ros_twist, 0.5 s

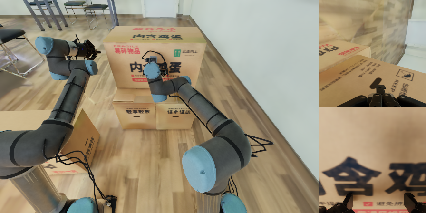R 727 11 482, 82 -3 -57, -4 -100 0, 88. L 800 384 603, 80 -39 -46, 50 2 86, 0. Camera -46 -5 973, 68 -2 -73, -3 -100 0

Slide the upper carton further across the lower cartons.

right_twist: {linear: {x: 0.058, y: -0.006, z: 0.000}, angular: {x: -0.01, y: 0.00, z: 0.01}}
right_gripper: {position: 0.088}
left_twist: {linear: {x: 0.000, y: 0.000, z: 0.000}, angular: {x: 0.00, y: 0.00, z: 0.00}}
left_gripper: {position: 0.000}
